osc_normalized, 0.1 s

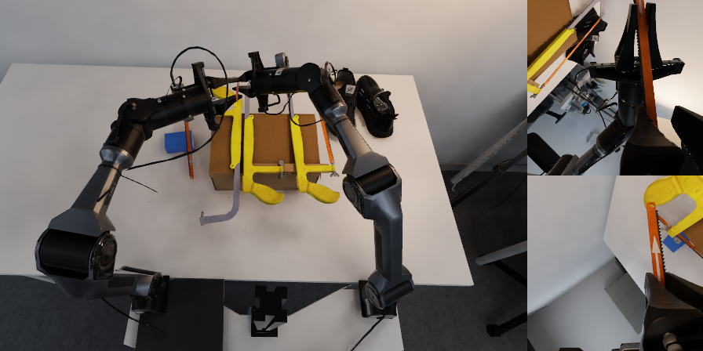R 473 82 291, 37 80 -48, -59 -20 -78, 12. L 382 81 370, 57 -80 -19, 54 19 82, 31. Camera -105 16 886, 46 -1 -89, 2 -100 2

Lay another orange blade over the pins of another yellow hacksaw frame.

[-0.003, 0.003, 0.000, 0.000, 0.000, 0.000, 1.00, -0.006, 0.012, 0.001, 0.000, 0.000, 0.000, 0.36]
